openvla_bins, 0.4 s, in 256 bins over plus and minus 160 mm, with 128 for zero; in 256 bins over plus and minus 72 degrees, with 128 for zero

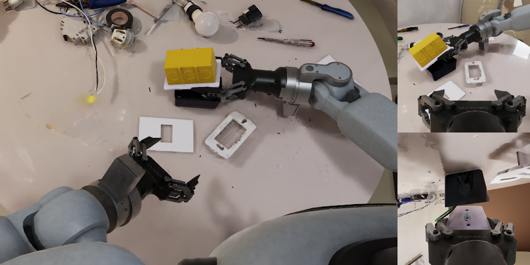R -6 -125 930, -100 -10 1, -8 81 -58, 79. L -35 46 810, 46 -27 85, 73 66 -18, 101. Camera 850, 18 -44 -88

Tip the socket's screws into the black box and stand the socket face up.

143 123 125 107 128 133 150 128 128 128 128 128 128 255
